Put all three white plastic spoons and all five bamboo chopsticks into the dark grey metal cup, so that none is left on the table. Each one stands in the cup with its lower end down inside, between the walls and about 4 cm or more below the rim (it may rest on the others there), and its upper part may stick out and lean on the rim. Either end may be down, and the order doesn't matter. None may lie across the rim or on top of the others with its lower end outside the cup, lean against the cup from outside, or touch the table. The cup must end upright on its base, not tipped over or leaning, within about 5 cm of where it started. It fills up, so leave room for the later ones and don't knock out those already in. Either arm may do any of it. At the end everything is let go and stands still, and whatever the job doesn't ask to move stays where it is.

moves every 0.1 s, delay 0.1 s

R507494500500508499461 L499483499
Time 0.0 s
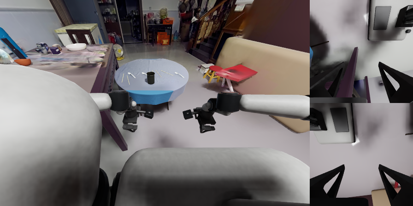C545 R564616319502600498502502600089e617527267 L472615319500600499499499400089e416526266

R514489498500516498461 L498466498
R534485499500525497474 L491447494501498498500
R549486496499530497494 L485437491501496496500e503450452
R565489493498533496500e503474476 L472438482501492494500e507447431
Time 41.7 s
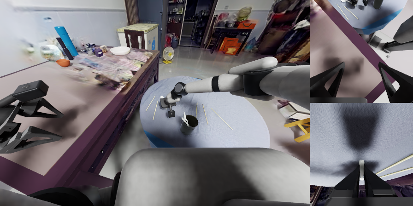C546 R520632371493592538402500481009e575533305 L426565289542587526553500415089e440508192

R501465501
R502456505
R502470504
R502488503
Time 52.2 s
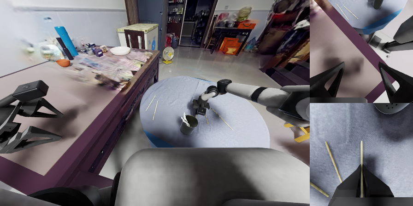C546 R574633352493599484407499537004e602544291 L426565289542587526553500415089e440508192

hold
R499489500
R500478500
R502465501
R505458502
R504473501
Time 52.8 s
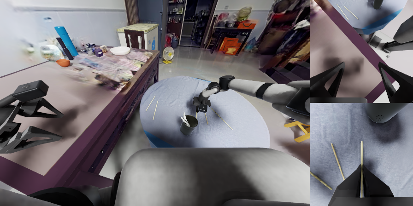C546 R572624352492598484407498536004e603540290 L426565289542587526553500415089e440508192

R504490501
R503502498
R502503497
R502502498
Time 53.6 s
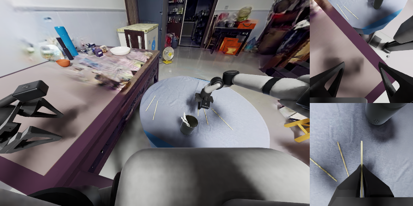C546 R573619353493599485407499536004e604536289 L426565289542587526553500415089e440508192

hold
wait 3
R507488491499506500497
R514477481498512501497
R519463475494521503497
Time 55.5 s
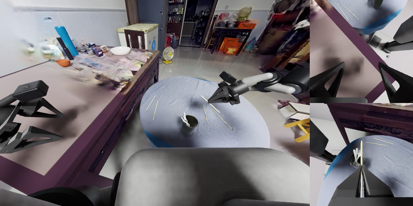C546 R561576329421561503503500600004e613508247 L426565289542587526553500415089e440508192

R470474495505522523497
R463478494507512528497
R459484494509504531497
R468509496506501524497
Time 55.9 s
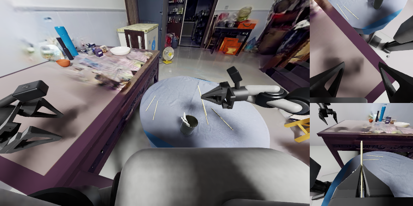C546 R548566326408528526526498596004e613508241 L426565289542587526553500415089e440508192

R475528496503500518497
R492538498502500508497
R502542497
R508540498
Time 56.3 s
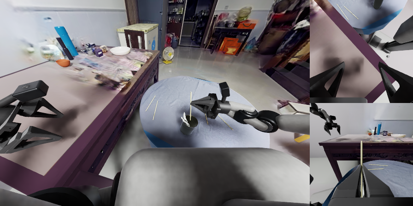C546 R541577325404507526527500596004e616518253 L426565289542587526553500415089e440508192

R509539498
R506534497
R505526499
R503511502502499500520
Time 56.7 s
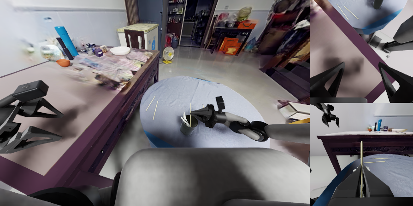C546 R544592323404508527527502596004e616526259 L426565289542587526553500415089e440508192

R501502503502500500520
R500498503502500500516
R500497502
R500497502
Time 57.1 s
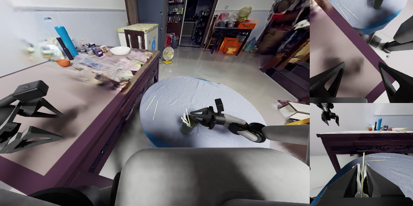C546 R545594323404508527527502596022e616528261 L426565289542587526553500415089e440508192

R500497502
R500498502
hold
hold
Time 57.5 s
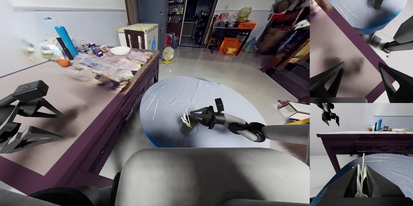C546 R544594324404508526527500596022e616528261 L426565289542587526553500415089e440508192

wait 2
R513501498499495495500
R526502495498491490500
R537505498497485481500
R538507500497481475500
R533507503500478473500
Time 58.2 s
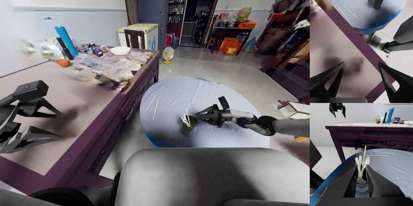C546 R554596322404526509510500600022e616524259 L426565289542587526553500415089e440508192

R529508503501477474500
R525511504502477474500
R522512505504477474500
R521512506507477475500
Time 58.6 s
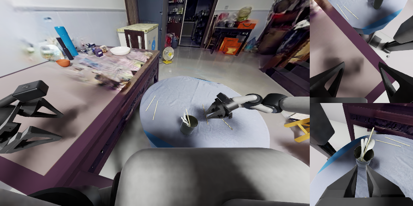C546 R566599323422560482477499597022e615519261 L426565289542587526553500415089e440508192

R521513507509477475500
R519514508511478476500
R518513509513478478500
R517514510515477479500
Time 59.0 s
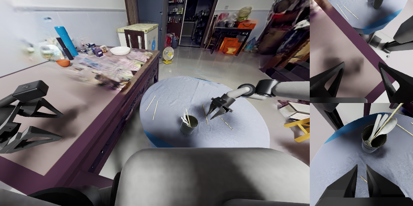C546 R575606326456585473447499585022e613518266 L426565289542587526553500415089e440508192

R514514510517476480500
R511515509519476482500
R511517507519477484500
R512521506520478486500
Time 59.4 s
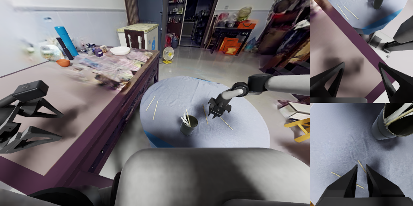C546 R582611331489599488421499562022e612517267 L426565289542587526553500415089e440508192

R513523507521479487500
R512526507523479489500
R510528507524479491500
R506532500518483494500
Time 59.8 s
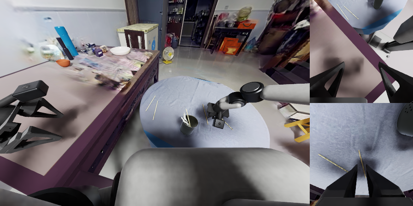C546 R587620336507597521405499532022e613517264 L426565289542587526553500415089e440508192

R503532497512488497500
R500519498506494499500
R499508497
hold
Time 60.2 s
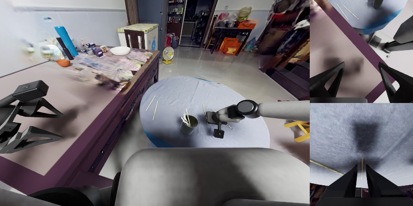C546 R588630335507593536402500518022e614521264 L426565289542587526553500415089e440508192

hold
hold
hold
hold
R499501498501501500500
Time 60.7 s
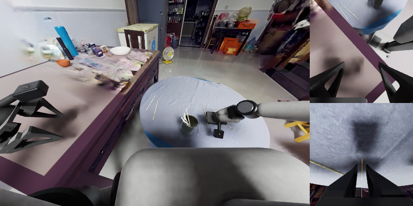C546 R588630335507593536402500518022e614521264 L426565289542587526553500415089e440508192

R498503497
R497504495501501500500
R498504496
R499505495
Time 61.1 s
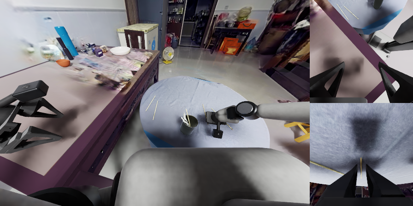C546 R587630336507592539402499519022e614521264 L426565289542587526553500415089e440508192

R501507495
R501508496
R501506496
R501506497
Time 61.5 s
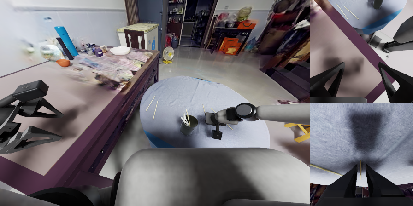C546 R587631335507592539402499519022e614522264 L426565289542587526553500415089e440508192

R502507498
R501506498
R500506497
R500500500
